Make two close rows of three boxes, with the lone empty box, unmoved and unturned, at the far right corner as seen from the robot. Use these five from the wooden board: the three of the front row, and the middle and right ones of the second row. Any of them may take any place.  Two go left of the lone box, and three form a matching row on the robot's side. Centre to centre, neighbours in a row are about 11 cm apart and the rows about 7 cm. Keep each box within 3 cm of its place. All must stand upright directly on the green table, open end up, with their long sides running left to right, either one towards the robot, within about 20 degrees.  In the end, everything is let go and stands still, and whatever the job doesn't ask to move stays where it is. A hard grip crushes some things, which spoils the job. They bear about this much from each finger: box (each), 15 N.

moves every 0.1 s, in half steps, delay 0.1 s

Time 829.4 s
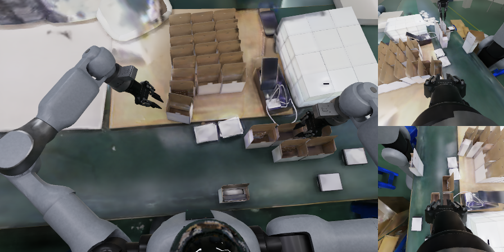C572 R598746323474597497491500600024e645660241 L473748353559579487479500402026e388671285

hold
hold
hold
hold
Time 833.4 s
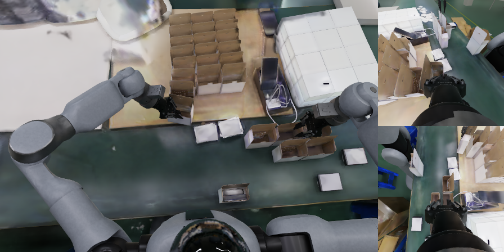C572 R598746323474597498491500600024e645659241 L495767344559580488480500402002e395671292

L567498434
L578496416500498498500
L583496406500494498500
L585496398498492498500
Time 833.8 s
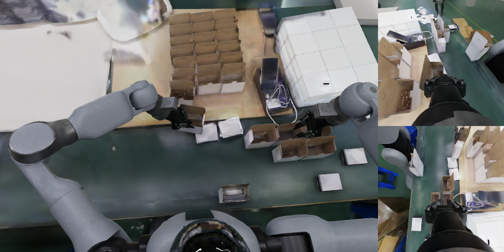C572 R598746323474597498491500600024e645659241 L509766331560580491485500401002e395671292

L583498398498490500500
L585498398500488500500
L589496397500488498500e535496528
L591498403498488498500e556492539
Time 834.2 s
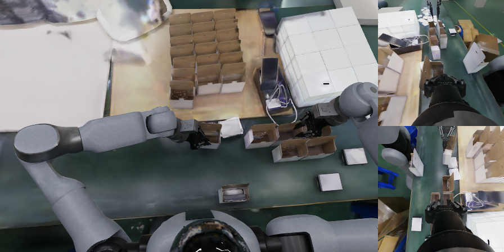C572 R598746323474597498491500600024e645659241 L524766316560580497495500400002e398674295

L590500413500488502500
L598500429500490500500
L609498436498492498500e607508555
L614498466500492498500e625488552
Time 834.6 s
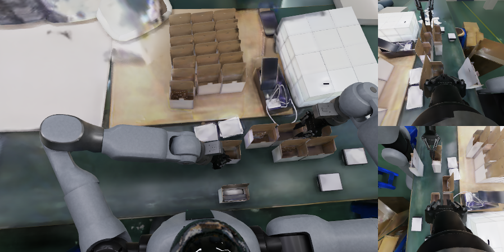C572 R598746323474597498491500600024e645659241 L547766299561580503506499400002e416676305

L616498490502494500500
L611506516
L612510526e619484520
L590524537e607472511
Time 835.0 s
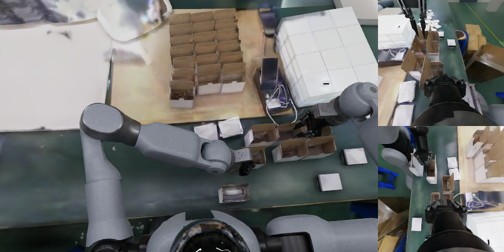C572 R598746323474597498491500600024e645659241 L570768297561579503508498400002e439676312

L572530544
L544536534
L529534521
L512528509
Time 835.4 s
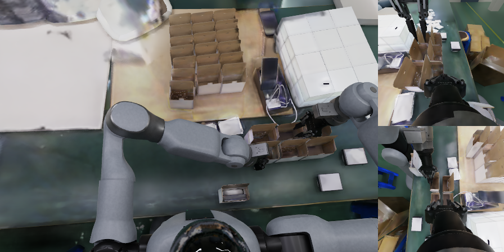C572 R598746323474597498491500600024e645659241 L580773303560580505508500400002e452676313

L508518504
L504506502500498500523
L502500500500498500523
L504498498500500498517
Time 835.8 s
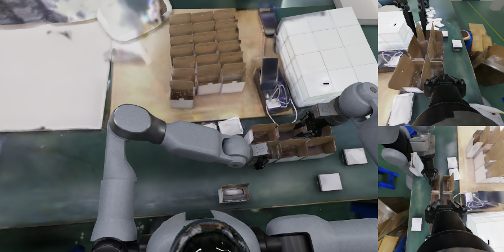C572 R598746323474597498491500600024e645659241 L581777304560580506510500400014e452682313

L502500496498500498505
hold
hold
hold
